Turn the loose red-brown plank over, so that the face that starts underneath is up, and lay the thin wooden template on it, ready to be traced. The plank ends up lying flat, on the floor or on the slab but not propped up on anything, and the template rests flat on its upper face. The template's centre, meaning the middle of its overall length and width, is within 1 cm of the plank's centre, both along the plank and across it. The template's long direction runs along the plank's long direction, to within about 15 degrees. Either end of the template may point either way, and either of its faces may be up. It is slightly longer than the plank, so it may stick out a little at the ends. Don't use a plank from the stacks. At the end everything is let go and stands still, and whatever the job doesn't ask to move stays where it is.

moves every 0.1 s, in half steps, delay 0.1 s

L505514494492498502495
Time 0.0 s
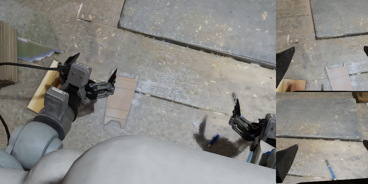C581 R571740288508554584600500490101e558666135 L471742308537559572590497457102e410668175

L507528489485496507500
L514538485477494507500e498528528
L517544482471494509500e497536539
L522546483470496511500
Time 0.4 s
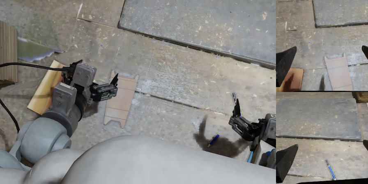C581 R571740288508554584600500490101e558666135 L472750305531570564592495461097e411672178

L524546484472494511500
L524548482471492509500e452544596
L521554479469492509500e388534660
L512560477467498516500e399532682
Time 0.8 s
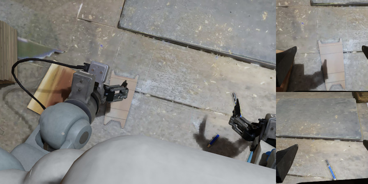C581 R571740288508554584600500490101e558666135 L476760301523584549595493468097e411680190

L517562474467498516500e452534662
L516554483471498515500
L516548485474496512500
L511532495483498507500e509518569
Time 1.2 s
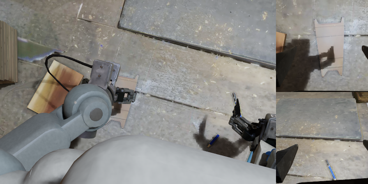C581 R571740288508554584600500490101e558666135 L479772296512595529596496473097e400686218

L509528495485498505500e507512556
L502526493485498507500
L505524494489498505500
L506520494491498505500
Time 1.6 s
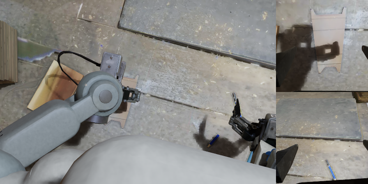C581 R571740288508554584600500490101e558666135 L481778295508598518597497475097e403690229

L503514495493498504500e495498545
L503512497494498502500e491494551
L497514499493500504500
L501514496493500504500
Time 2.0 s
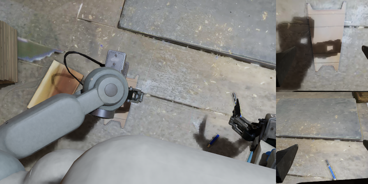C581 R571740288508554584600500490101e558666135 L481781293506599513597498476097e403690236

L505514494492498502500e502498541
L503510495494498502500e490490549
L494504506
hold
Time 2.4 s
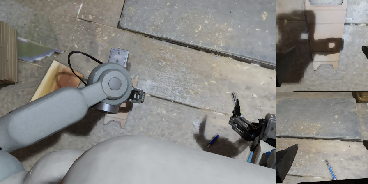C581 R571740288508554584600500490101e558666135 L482783293504600509597498478097e403690242

hold
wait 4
L499524498
L499546496
L498552494e501496529
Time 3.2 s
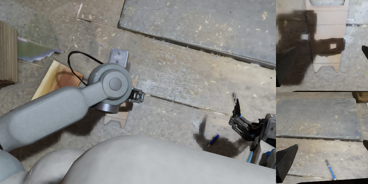C581 R571740288508554584600500490101e558666135 L482786293504600509597498477097e403690243

L501544496e498492540
L496536501
L499530498
L499524498e499494525
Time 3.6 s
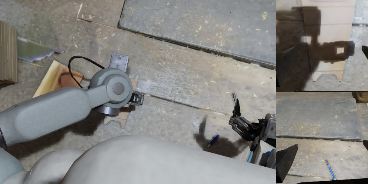C581 R571740288508554584600500490101e558666135 L481794292504600509597498478097e404689248

L504514499e497492532
L499512503
L503514501
L502516499
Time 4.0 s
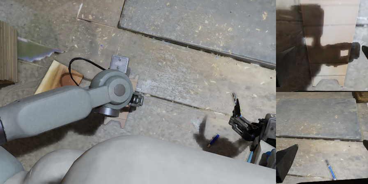C581 R571740288508554584600500490101e558666135 L481797292503600509597499478097e404688252

L504516499e502496520
L504510499e499494525
L501504502
hold
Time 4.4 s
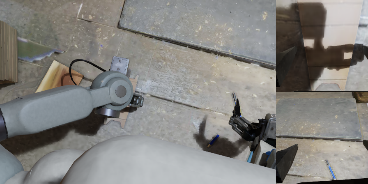C581 R571740288508554584600500490101e558666135 L481800292503600509597499478097e404688255

hold
hold
L502500499500500500494
L502500499500500500494
L502500499500500500488
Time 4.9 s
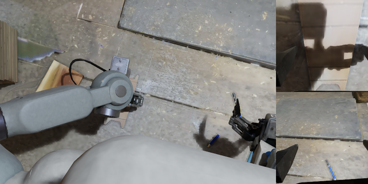C581 R571740288508554584600500490101e558666135 L481800292503600509597499477094e404687255

L502500499500500500488
L502500499500500500488
L500500500500500500488
L497502499500500500488
